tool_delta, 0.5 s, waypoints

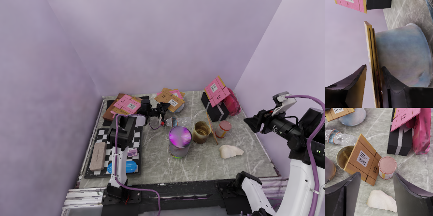R 370 479 321, -30 34 89, 95 0 32, 48. L 21 717 591, 94 18 29, -17 98 -5, 23. Camera 826, -2 78 63, 100 3 0

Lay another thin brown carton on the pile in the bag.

R500500500500500500501 L501486499500501500477
